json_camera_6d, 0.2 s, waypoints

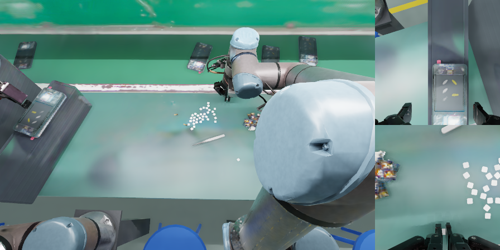R 168 -116 843, 1 41 91, -99 -11 7, 8. L -497 -68 576, 1 41 91, -94 -30 14, 88. Camera 754, -1 -41 -91
{"right": {"position": [0.168, -0.116, 0.843], "rotation": [-0.131, 0.904, -0.407, -0.991, -0.113, 0.068], "gripper": 0.008}, "left": {"position": [-0.497, -0.068, 0.576], "rotation": [-0.331, 0.862, -0.384, -0.944, -0.298, 0.144], "gripper": 0.088}}

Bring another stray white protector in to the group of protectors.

{"right": {"position": [0.135, -0.101, 0.847], "rotation": [0.061, 0.910, -0.410, -0.998, 0.062, -0.012], "gripper": 0.000}, "left": {"position": [-0.497, -0.069, 0.576], "rotation": [-0.328, 0.862, -0.386, -0.945, -0.293, 0.148], "gripper": 0.088}}
